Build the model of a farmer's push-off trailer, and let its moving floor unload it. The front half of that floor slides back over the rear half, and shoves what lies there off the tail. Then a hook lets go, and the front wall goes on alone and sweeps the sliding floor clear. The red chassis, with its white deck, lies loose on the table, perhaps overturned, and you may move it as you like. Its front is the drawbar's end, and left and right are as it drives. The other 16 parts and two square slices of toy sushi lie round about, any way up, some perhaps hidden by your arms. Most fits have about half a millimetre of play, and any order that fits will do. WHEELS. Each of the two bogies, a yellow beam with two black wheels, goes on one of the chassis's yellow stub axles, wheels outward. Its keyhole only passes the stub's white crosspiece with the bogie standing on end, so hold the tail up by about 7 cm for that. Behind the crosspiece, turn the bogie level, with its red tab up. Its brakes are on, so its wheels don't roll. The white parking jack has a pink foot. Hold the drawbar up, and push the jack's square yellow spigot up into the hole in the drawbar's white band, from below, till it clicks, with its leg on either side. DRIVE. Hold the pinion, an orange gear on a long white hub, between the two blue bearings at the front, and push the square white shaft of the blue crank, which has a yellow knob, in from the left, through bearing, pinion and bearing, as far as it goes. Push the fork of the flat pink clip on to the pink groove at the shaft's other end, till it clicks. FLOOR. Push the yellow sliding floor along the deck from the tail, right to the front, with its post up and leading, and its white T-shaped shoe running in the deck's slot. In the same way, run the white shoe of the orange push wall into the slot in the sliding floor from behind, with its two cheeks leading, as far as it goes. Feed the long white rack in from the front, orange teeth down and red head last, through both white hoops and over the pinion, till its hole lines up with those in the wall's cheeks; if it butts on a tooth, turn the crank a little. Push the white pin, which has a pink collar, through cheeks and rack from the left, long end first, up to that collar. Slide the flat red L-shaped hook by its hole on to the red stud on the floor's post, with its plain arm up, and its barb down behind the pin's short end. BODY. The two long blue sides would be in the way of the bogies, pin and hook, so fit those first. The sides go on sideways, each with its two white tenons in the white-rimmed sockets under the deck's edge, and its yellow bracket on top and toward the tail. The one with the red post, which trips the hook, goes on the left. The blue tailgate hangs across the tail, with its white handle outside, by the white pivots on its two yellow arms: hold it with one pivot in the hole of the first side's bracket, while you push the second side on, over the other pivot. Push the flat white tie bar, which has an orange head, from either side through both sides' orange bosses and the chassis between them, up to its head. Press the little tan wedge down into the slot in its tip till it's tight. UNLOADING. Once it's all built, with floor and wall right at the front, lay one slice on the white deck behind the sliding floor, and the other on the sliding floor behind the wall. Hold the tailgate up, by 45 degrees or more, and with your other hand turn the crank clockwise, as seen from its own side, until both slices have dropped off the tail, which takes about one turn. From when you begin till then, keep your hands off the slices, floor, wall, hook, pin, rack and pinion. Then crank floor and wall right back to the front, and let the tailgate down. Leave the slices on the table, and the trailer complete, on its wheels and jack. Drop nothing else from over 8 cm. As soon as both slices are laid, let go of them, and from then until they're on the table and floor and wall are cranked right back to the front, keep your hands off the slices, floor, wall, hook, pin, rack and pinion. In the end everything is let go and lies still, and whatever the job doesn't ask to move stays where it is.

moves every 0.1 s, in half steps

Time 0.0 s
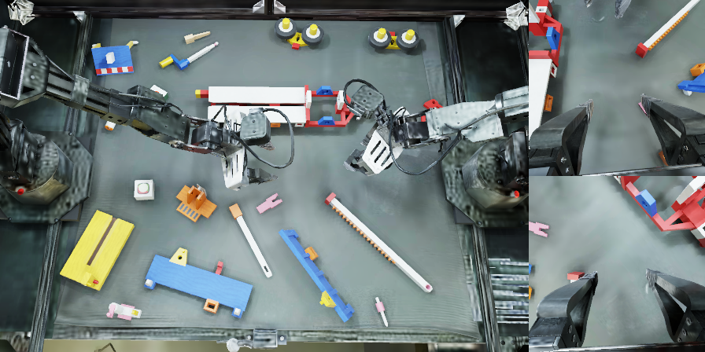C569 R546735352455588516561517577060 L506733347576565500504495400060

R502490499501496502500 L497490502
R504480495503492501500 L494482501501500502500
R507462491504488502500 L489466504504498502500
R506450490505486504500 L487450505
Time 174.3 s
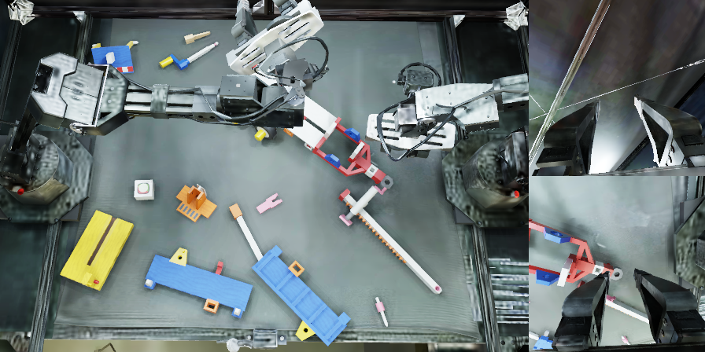C569 R566726348509599511597493478029 L495656391476513596422557473043

R482492485501522502500 L449488540487482494500
R478492483501524502500 L438484544484478493500
R485494486501516502500 L454492539489482497500
R480494482499518503500 L452494536486482497500
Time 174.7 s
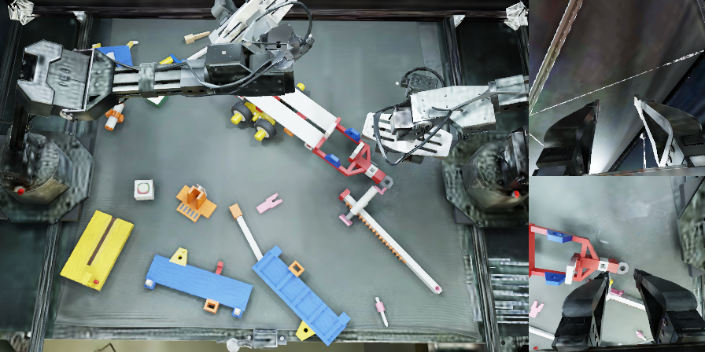C569 R563725346509599510593495465029 L485653397466520592428557461043

R476494479499522503500 L445494533484482493500
R470494474499526503500 L432488538480478491500
R479496480499516503500 L451492531487484494500
R477496474499518503500 L453498526485486495500
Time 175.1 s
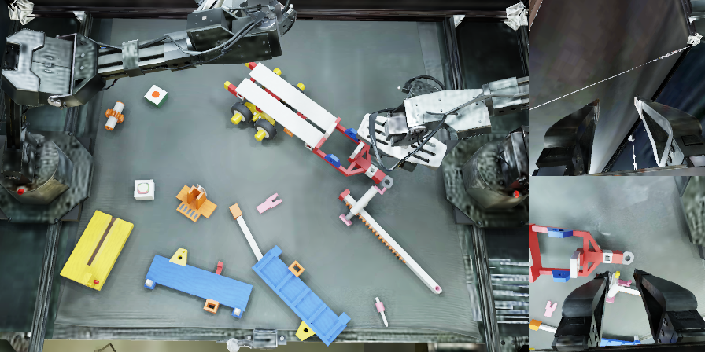C569 R560725343508599508587497452029 L475651403458530585436557448043

R471496466498524504500 L445498526481484492500
R465496460498526504500 L434498530479482492500
R461498451496526505500 L427502534476480491500
R459500443494528506500 L427506530472482491500
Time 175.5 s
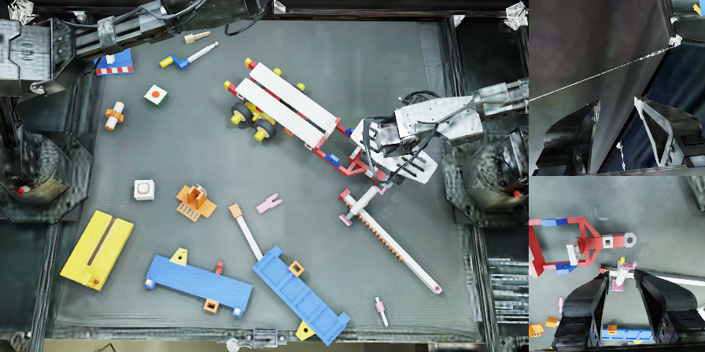C569 R556724337507600506579498439029 L464648406452541578445555437043

R463500445494524506500 L439510522474484495500
R468512450496520505500 L439518518470486492500
R469524451495518503500 L437522515463488489500
R479536466497510502500 L442530512459494485500
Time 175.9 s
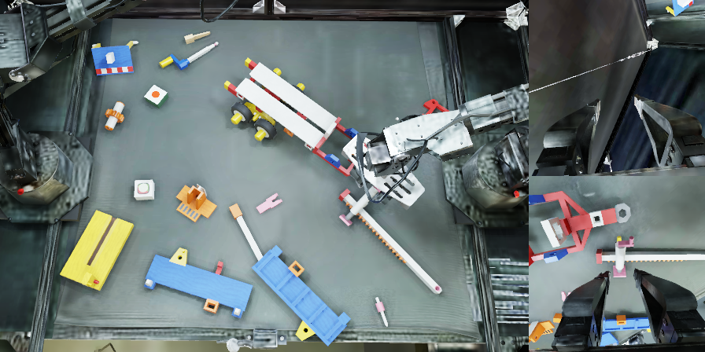C569 R550727328504600502568498427029 L450649409450560562457545422043

R487542482 L452538510456498484500
R496530493 L475546501456506484500
R505520497 L492552498456512484500
R505508497 L511556496458516483500
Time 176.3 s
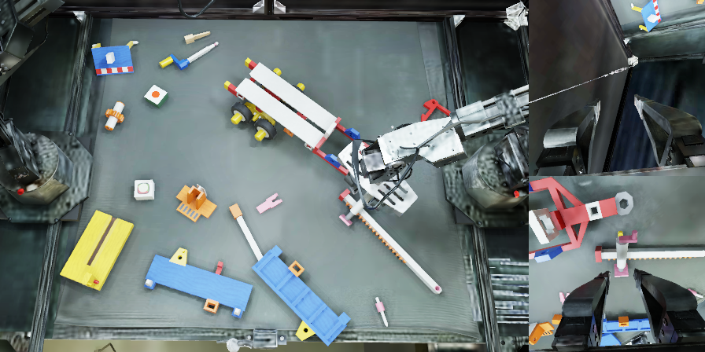C569 R548731327502600501567499426029 L443654409460579547459530414043

R506508499 L523560496458518483500
R508506498 L539564491460524484500
R506506499 L548566487462526483500
R505506497 L564568483463528480500
